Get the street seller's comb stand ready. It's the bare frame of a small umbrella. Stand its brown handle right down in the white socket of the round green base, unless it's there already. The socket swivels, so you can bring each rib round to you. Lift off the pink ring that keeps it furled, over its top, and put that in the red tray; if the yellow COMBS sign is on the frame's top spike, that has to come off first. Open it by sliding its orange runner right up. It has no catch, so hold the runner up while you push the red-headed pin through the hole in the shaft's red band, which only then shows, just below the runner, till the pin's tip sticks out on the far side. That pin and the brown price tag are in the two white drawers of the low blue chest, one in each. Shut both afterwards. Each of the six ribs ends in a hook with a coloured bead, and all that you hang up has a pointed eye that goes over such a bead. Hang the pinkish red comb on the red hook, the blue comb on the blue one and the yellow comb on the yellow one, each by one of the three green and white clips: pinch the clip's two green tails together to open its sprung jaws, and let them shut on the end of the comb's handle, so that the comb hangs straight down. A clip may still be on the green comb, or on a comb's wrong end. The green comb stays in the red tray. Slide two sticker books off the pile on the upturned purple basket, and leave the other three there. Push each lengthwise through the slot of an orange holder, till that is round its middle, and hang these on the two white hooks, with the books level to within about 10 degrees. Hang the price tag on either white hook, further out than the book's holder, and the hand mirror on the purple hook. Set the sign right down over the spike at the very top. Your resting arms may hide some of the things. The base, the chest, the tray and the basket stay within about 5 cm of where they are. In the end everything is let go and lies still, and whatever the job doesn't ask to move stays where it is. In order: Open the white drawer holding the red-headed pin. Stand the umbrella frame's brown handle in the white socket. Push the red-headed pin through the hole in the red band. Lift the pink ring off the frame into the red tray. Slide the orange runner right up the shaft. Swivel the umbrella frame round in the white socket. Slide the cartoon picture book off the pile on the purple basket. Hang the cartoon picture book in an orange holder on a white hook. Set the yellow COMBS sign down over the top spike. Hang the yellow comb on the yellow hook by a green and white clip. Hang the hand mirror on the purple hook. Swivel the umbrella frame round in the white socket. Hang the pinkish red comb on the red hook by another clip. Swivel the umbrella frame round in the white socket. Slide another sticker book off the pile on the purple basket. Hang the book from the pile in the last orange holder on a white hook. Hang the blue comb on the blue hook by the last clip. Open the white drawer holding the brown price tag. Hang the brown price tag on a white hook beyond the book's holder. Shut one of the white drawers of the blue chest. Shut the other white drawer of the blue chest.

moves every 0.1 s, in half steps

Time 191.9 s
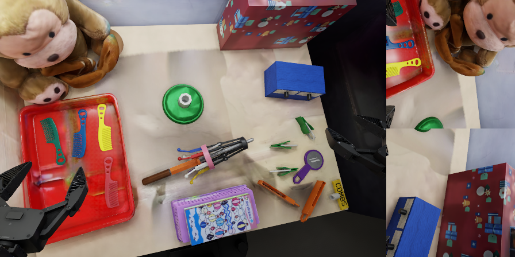C576 R614622282467558574592502539092e618612164 L449625255510561579599496490093e476611140

R499520512496506500460 L519514496496498504460
R497538524492512497460 L535528494489496509460
R489566543488520497460 L572548490482500512460
R487584557486526496471 L592560488478502516474
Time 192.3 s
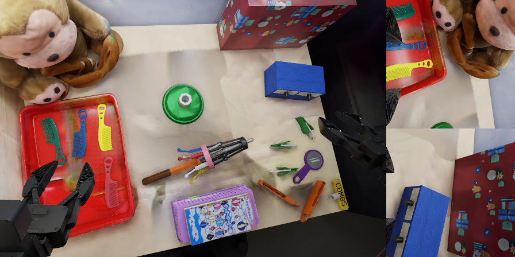C576 R615632288479564574596501526052e615613169 L455633253501568573600504494052e477611140

R479594562484526500486e458516564 L610566491474512515489
R481592562484526498493e456512569 L613562499474522515500
R483590562484526498500 L608558506476532515500
R481592562482528498500 L622568506473538511500
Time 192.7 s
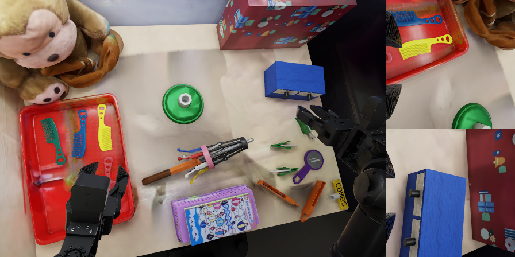C576 R613652300495573568600501506042e606616181 L472644252501579561597513481045e475613145

R484572551486522498500 L622572504470548515500e502516569
R489552541490514499500 L627576501470556517500e480510568
R495526522496508500500 L598568491474560517500
R497506510 L576560483476562517500
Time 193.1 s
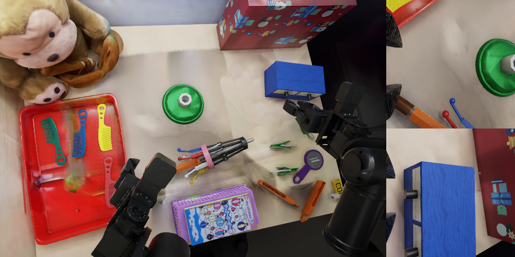C576 R612661306502577564600500496042e604616190 L494657251513590542581515443045e472614156

L562558471478568520500e472494513
Re524498499 L556556464480574518500e473492505
Re528498499 L542548465482558512500
R508500497 L527534475489544511500
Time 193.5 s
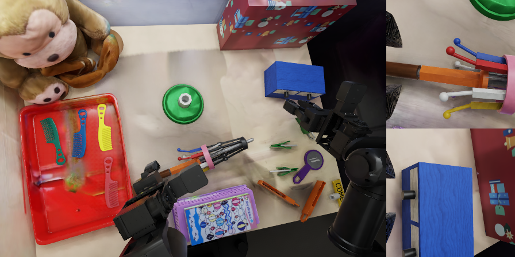C576 R612661307502577564600501496042e607616190 L504667245518596522546512412045e466613159

L514516487495524506500
L503506494498506502500
hold
hold
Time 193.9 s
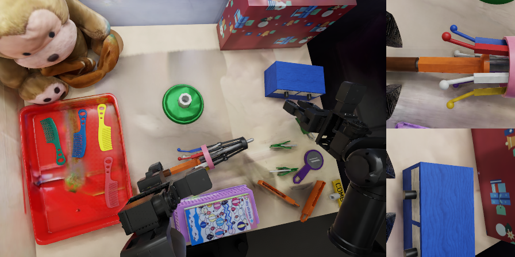C576 R611661306502577564600501496042e607616189 L505669243517596520540511409045e464612160

hold
hold
hold
hold
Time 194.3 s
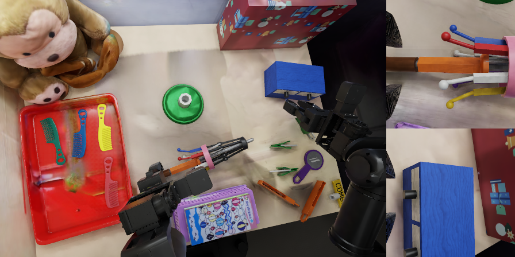C576 R611661306502577564600500496042e607616190 L506669243517596520540511409045e465612159

R500518518 L503522506509498505500
R500536534 L509546513521494510500
R497544540 L514554500513496506500
R500542538e523494527 L515548496
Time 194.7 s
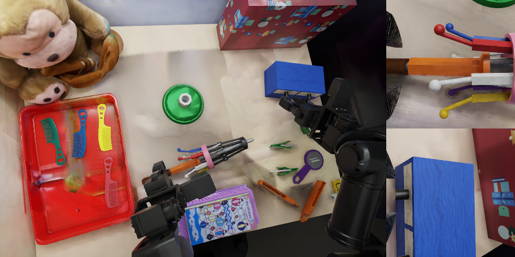C576 R611667312502577564600501496042e608615193 L507676246513595530542522412045e468613155

R499524524500500500464e524496517 L502524502500500500460
R503508508500500500464 L496508502500500502460
R496498504500500500473 L496500502502500502465
R498498502500500500491 L498500500500500500480
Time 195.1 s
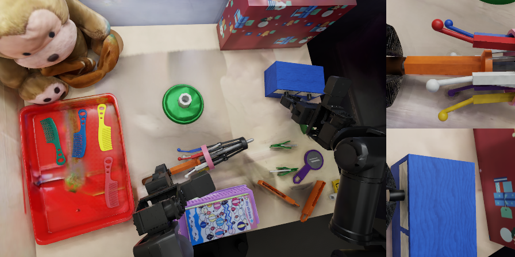C576 R612670314502577564600501496014e611615194 L507678246512595530542523412022e469613155

R500498504500500500493 L498500500500500500480
R500498504500500500493 L498500500500500500479
R500498502500500500493
hold
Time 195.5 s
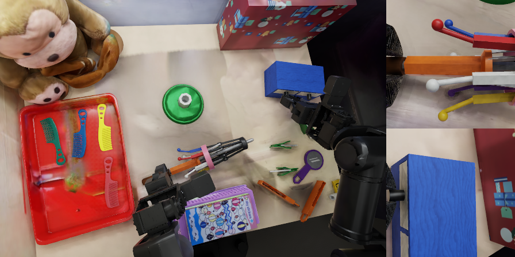C576 R611670314502577564600501496014e611615194 L507678246512595530542523412022e469613155

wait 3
R499498476 L497482508
R498498449 L494464515
R497500435 L494450534
R497500435e524500430 L495446542
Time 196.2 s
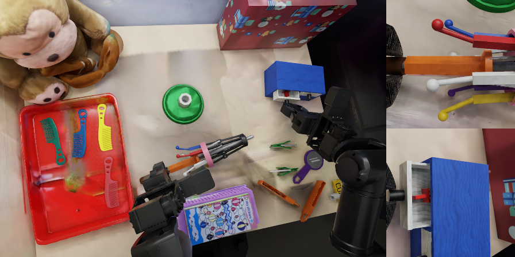C576 R611670305502577564600501496014e611615186 L505673248512595528542521412022e468613158

R497500435e530496431 L496456538
R500500434 L496464532
R499500458500500500517 L500478518
R500500484502500500517 L503488510
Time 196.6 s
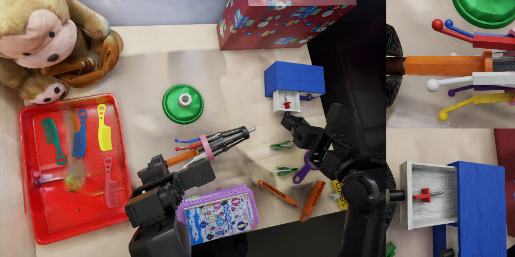C576 R611669296502577564600500496019e614615176 L504668252512595529542522412022e467613163

R500500496502500500514 L504494504
R499506492498500500506 L504494504
R499504494 L504494504
R498502496 L504494504
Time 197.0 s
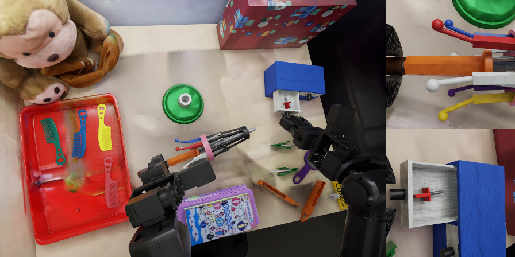C576 R611669295503577564600500496029e614615175 L505668252512595529542522412022e467613163

L504496504
L502496504
L502498504
hold
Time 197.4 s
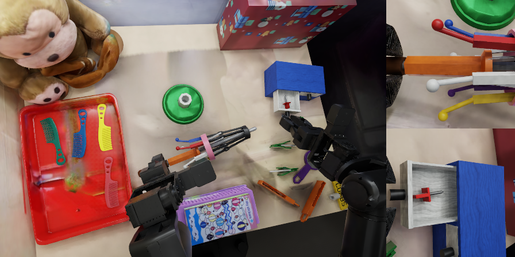C576 R611669295503577564600500496029e614615175 L505667253512595530542523412022e467613163

hold
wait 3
R499486488 L506492517507496491490
R499470474 L512484536512494479490
R504460496498494500487 L517468560522488466490
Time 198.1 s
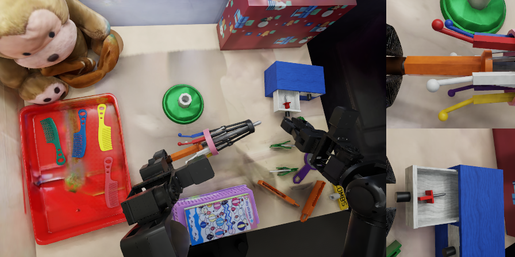C576 R610666292501578563600501497028e615614175 L508665258521591536546523414022e469614161

R509458525496486500487e555494551 L519460581529484457490
R514460554498486500490e564490572 L518456587530482451490
R520476557498488498500 L512458586530482451490
R510490533498494498500 L512460586530482453490e527504489
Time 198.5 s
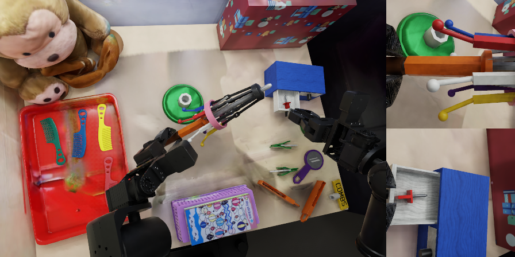C576 R612661299496579561600501506017e624613185 L514656276545568558563522425022e477615156

R504494515 L514464584528482453490e518502500
Re520494502 L514464584530484453490
Re524492501 L516462586530484453490
R506502501 L518462585530482453490e520506535
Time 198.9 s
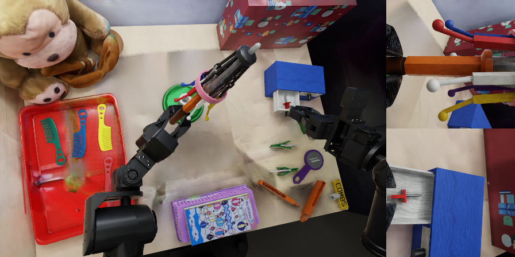C576 R612660301496579561600500506017e627612187 L519648294555536575577513438022e483616159

R502504498 L522460587530484451490e510504550
L522476573525488459490
Re524490499 L523490565522490464490
Re530490499 L514508536512494479490e495498546
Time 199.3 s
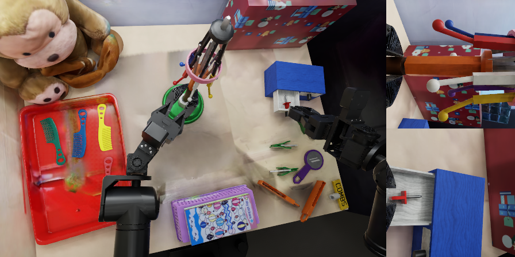C576 R611660301496579561600500506017e628611187 L523643308554507584584501446022e486617169

R506502499 L502522514503498492490e469496527
L502518498
L504502498
L502490500
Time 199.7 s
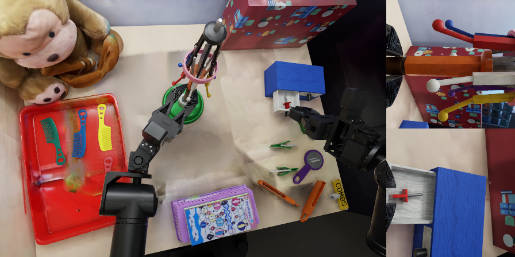C576 R612660300496579561600500506017e629611187 L523647308554507584584499446022e483616171

L500492502
L500494500
hold
hold
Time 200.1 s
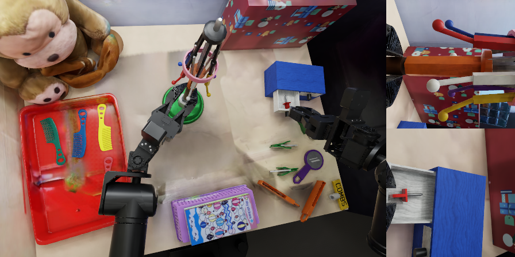C576 R612660300496579561600500506017e630611187 L523646308554506584584500446022e483616172

hold
hold
L500504500
L500510500
L500514500
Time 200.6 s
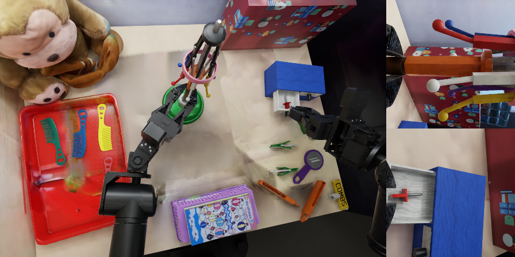C576 R612660300496579561600500506017e630611187 L523647308554506584584500446022e482616172

L500510500e465496510
L500506500e456494511
L502512498
L504514498
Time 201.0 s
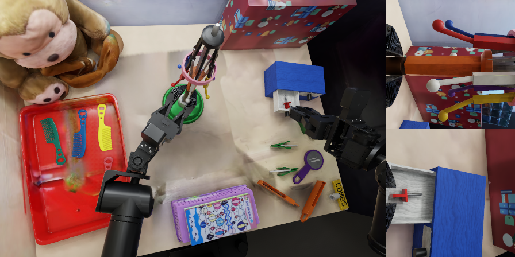C576 R612660300496579561600500506017e630611187 L523649308554506584584500446022e477615173

L500510502
L500508504e474494515
L502510502e470492517
L502514500
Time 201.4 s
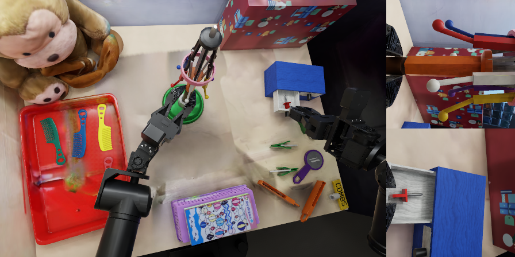C576 R612660300496579561600500506017e630611187 L523650308554505584584500446022e474615175

L502512498
L500512500
L500514500
L500518500e486494515
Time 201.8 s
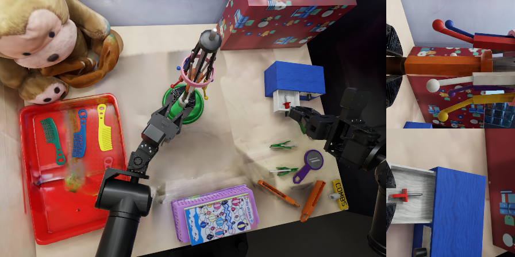C576 R612660300496579561600500506017e630611187 L523652308554505584584499446022e474614177

L502516500e482494514
L502514498500500502490
L500514498500496500490
L500514500500494500490
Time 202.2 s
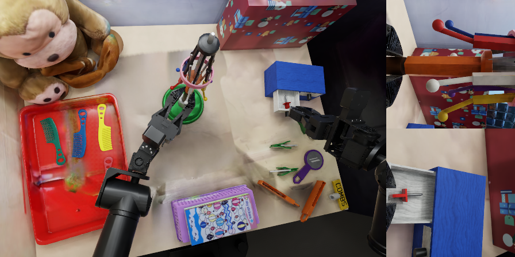C576 R612660300496579561600500506017e630611187 L523654308552505585585500448022e473614178

L502514500
L500512500500496500490e493498507
L500514500500494500490e491496507
L502514498500496502490
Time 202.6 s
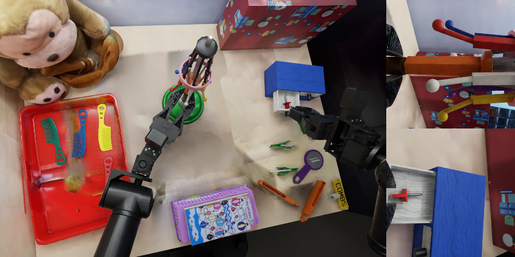C576 R612660300496579561600500506017e630611187 L522656308549505587587499451022e473614179

L502512500498496502490
L502512500498494502490
L500512500500494500490
L500512498500494500490
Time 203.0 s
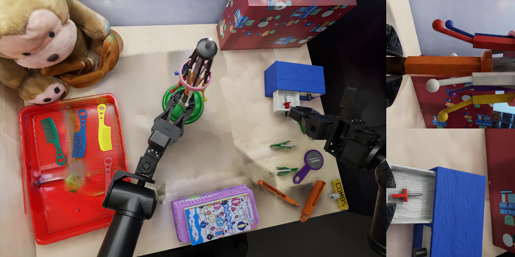C576 R612660300496579561600500506017e630611187 L522658308546505589589500454022e474614179

L500512500e497498508
L500514500498496500490e495498509
L502516498500496502490
L502516498500494502490
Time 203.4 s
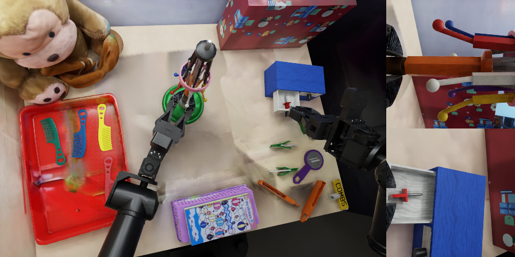C576 R612660300496579561600500506017e630611187 L522660308542505590591500458022e474614180

L500514500
L500508500
L500506498
L500504498
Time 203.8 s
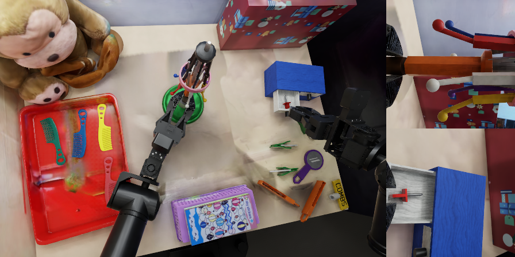C576 R612660300496579561600500506017e630610188 L522661308541505591591500459022e475614181

L502504500
L500504500
L500504500
L500504500
L500504500
hold
R499518510488500501500 L500504500500498500519
R499538522476500499500 L500504500500498500519
R496528534486500500500 L500504498498500500517
R493530521e517488528 L496504498498500502508
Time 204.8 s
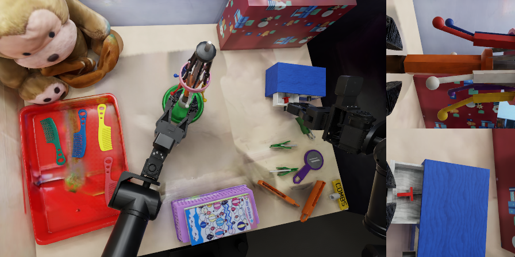C576 R612664306497584555600500505017e629610197 L523660309541505591591500459039e475614180

R494526501496498500482e523490507 L489500477500498500540
R494524485494496499482 L481502456500498500540e462498465
R490520483494498501489 L468498428498498502540e439494437
R494516485 L466490411498500502526
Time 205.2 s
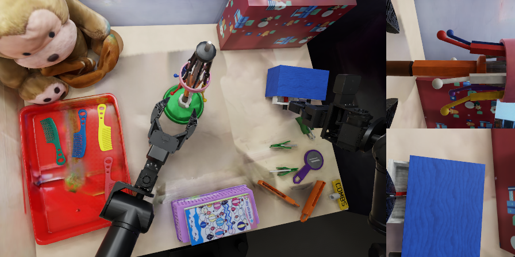C576 R613665307497584554600500506000e632608198 L518659299539505592592500461082e468613172

R494514485e514494498 L486456434490492501514
R493514487e518492498 L498424468483482504506
R493492487 L517376490488480503500
R492472483 L521376494486478502500e496496465
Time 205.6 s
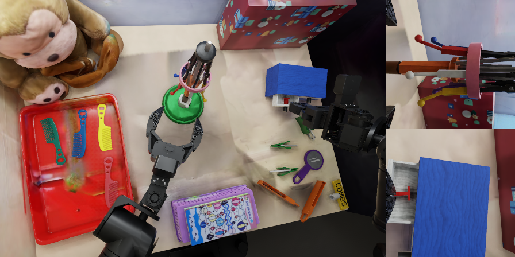C576 R613664305497585552600500506000e634607196 L517646293526518595596500473093e459610161

R481440488530498503500 L522374499486476502500e522508484
R469422488562498507500e546490346 L518370502486474502500
R475454459552496502500 L518392502490480501500
R475474457536496500500 L515410506494486499500
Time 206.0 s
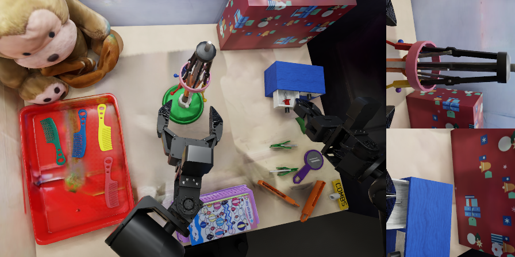C576 R608650304495561579600501506000e639606176 L520626293510529595599500489093e464612161

R487488476518498500500 L508456503496494500500
R492504485 L504476504
L498498500
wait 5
R502504502486502498515
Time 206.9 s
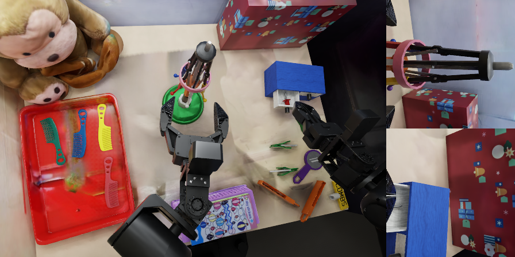C576 R607651301494560580600500507001e638605173 L520621294509530595600500491093e467613164

R504508504472502499515
R506500521456502499513
R513506526440504497505
R513504542438506499500e446482719
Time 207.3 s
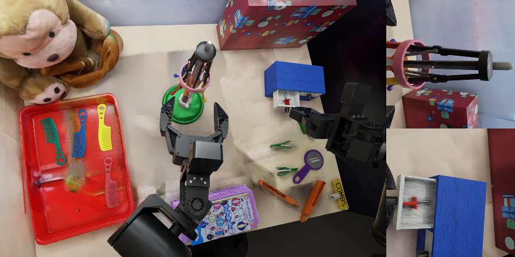C576 R608656300498584553600500505013e631608195 L520621294509530595600500491093e467613164

R510506550435508503500e501428716
R522524539448508500500e524418662
R528528533460508497500e521426617
R522514521482504496500
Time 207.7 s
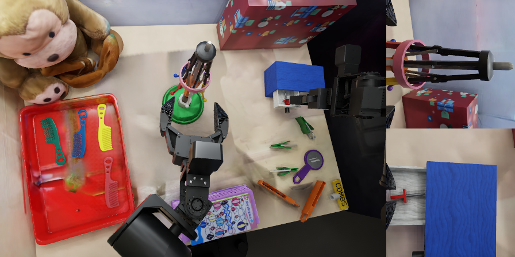C576 R612660306499596527600501500013e632598222 L520621294509530595600500491093e467613163

R503504506
hold
hold
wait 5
R502512500
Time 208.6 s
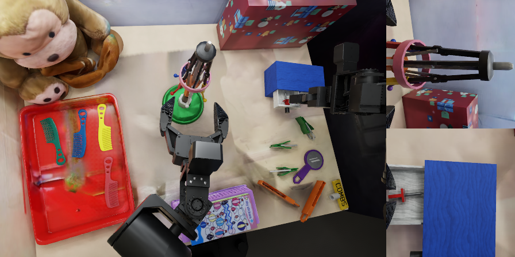C576 R612661307500597526600500500013e633597224 L520621294509530595600500491093e467613163

R502524500500502498500
R502526498
R496524496e527488495
R498520500e532482498
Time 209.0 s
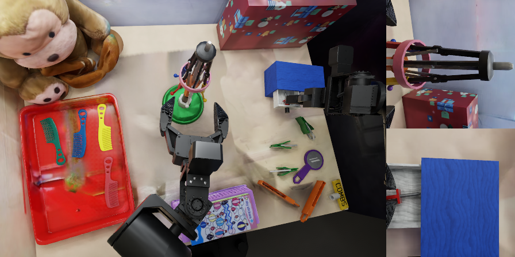C576 R612665307500597526600500499013e635596223 L520621294509530595600500491093e467613163

R504520496
R498512500
R500504500
R500500500500502500486
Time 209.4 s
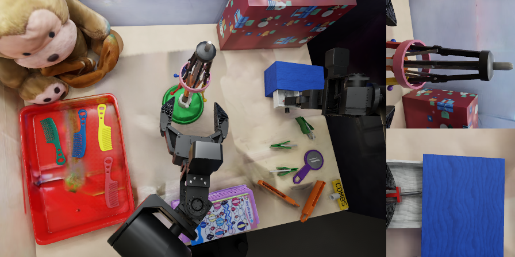C576 R612667307501597526600499499011e636595223 L520621294509530595600500491093e467613163

R500500500500502500486
R498500500500500502491e508494501
Re508494501
hold
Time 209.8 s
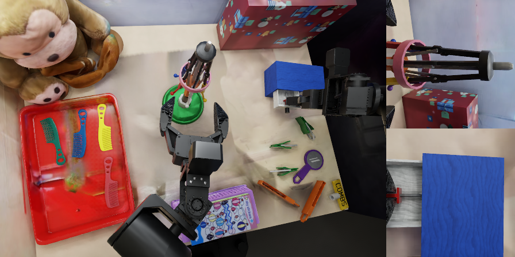C576 R612667307501597526600500499004e637594223 L520621294509530595600500491093e467613163

hold
R498486496
R499470492
R497454492506500501496
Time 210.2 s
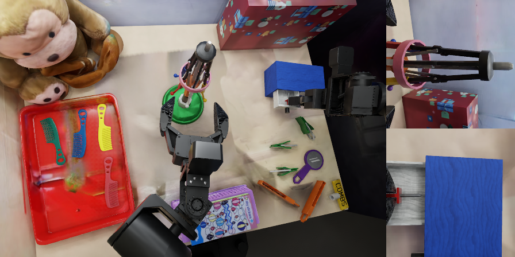C576 R612663306501597526600499499004e638595221 L520621294509530595600500491093e467613163

R497448492510500501496e541488479
R488444484538502500496e564512403
R483440476567502496496
R470456460563498499496
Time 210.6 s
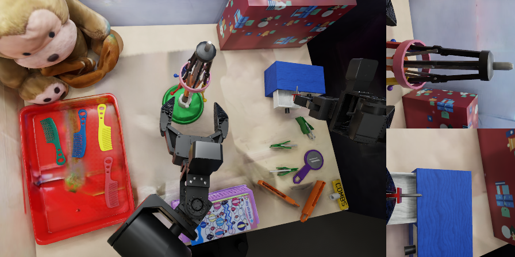C576 R609651306502584555600500496004e646598204 L520621294509530595600500491093e467613163

R476466461546498499496
R489486477522500501496
R490502483
hold
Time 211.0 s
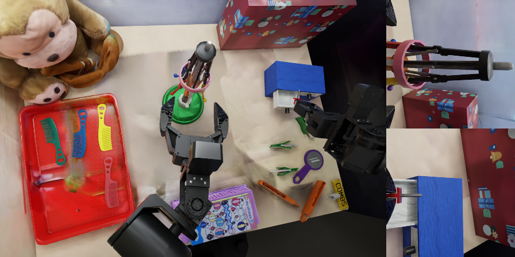C576 R608648302502575567600500496004e649600190 L520621294509530595600500491093e467613163

R496498500
R496498500
R496498500
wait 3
L501508522
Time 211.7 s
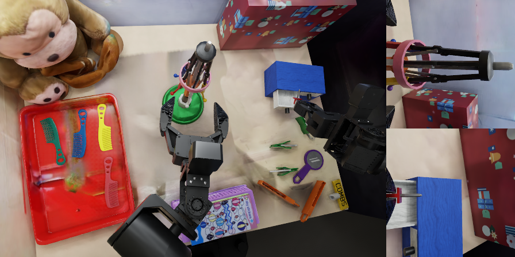C576 R608648302502574567600501496004e649599190 L520622294509530595600500491093e467613164

L503514547
L505514561
L505514561
L507514557
